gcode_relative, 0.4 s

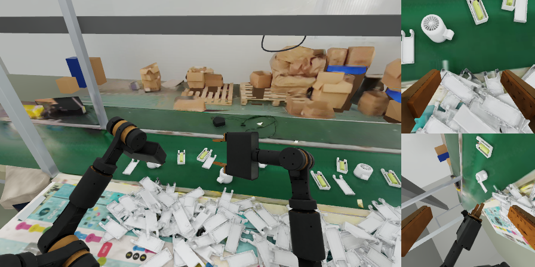R 586 -45 239, 59 73 -36, -51 -1 -86, 72. L 624 196 160, 49 -13 -86, -26 -97 -1, 56. Base. Camera 54 1 654, 84 1 -54, 1 -100 -1

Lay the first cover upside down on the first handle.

T2 G91 G1 X0.0 Y0.0 Z0.0 A0.0 B0.0 C0.0 S55.8
M100 (base) 18.1 9.3 0.5
